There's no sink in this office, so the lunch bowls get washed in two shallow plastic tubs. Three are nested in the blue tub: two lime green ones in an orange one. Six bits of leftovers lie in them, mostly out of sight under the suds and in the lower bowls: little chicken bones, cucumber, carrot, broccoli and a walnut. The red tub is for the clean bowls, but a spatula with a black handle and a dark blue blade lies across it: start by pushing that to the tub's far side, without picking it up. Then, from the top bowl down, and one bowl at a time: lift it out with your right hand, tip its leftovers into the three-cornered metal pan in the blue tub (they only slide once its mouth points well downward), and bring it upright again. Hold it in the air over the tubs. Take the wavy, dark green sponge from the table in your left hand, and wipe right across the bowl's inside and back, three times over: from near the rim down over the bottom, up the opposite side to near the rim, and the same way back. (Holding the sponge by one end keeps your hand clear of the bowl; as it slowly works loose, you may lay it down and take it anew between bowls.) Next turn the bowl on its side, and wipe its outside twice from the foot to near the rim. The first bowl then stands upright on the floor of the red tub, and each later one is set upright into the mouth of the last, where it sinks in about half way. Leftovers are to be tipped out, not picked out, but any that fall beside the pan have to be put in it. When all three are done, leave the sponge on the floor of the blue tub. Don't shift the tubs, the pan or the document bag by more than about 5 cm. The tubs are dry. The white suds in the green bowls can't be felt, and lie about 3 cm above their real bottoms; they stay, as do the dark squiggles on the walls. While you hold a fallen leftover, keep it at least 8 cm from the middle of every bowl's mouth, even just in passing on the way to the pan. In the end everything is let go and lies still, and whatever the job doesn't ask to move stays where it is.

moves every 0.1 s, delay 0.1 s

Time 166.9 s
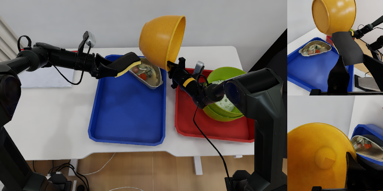C563 R522670374450526583487592463007 L472642352589545507527461412055

R492514483497495501494 L483512527518497501490
R493513486497496499494 L485509522513497503490
R494512488497496497494 L486507518510497504490
R494512488497496497494 L486507516507497505490
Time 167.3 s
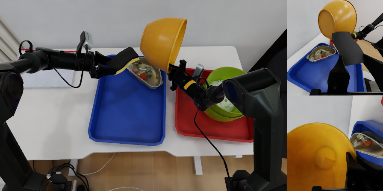C563 R522670373447523582483591463007 L471643356591540513525472408055

R494513488497496496494 L486507515506497505490
R494513489497497496494 L486507515506497505490
R495511491498497497494 L486508515506497505490
R495508493498498497494 L489507512505497505490
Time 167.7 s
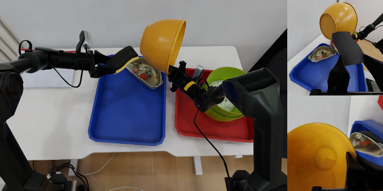C563 R521672371447525581484591461007 L470643358590540515526474407055

R495505495499498498494 L493505507503498504490
R497502497 L497503502
L499502500
hold
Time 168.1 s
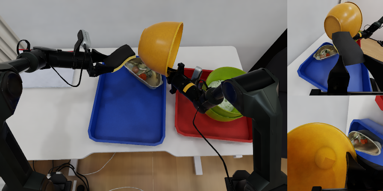C563 R520673370445526579486591461007 L468645360589543518529478407055

hold
hold
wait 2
L503499500498501501490
L506499501497502503490
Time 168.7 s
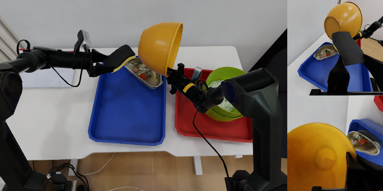C563 R520673369445527579487591460007 L468645360588543518529479407055

L512497504495503507490
L518497505493503509490
L522496505492502511490
L521496505493501511490
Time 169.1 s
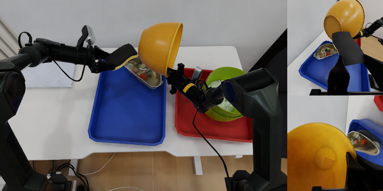C563 R520673369445527579487591460007 L470644362585551514529477407055

L517497504494499509490
L514497503496499507490
L518496491497497504490
R498497501 L522494479499496503490
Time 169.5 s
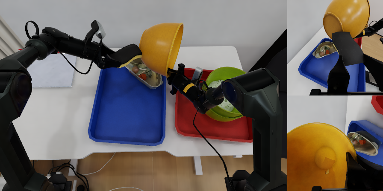C563 R521674370446528580487590459007 L475643363579560511532474409055

R498497501 L531492464499493502490
R498497501 L540490454499492501490
R498497501 L550488450499490500490
R497497500 L555487450499489500490
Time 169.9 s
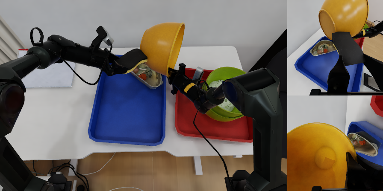C563 R522674370447528580486590459007 L481641354575564519542476412055

R496497500 L558488454498488500490
R494497499 L560489457498489499490
R493498498 L558490461498492499490
R491498497502497499494 L556490463498496498490
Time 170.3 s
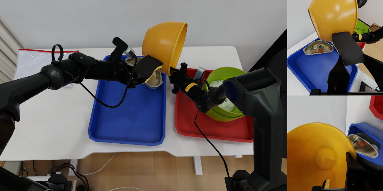C563 R524674371449528581484590459007 L495639343568566532558479421055

R489498496502496498494 L542490467
R488499495502495498494 L527492471499504498490
R487499495502495497494 L502493473500506499490
R488499495502495498494 L479494477500505499490
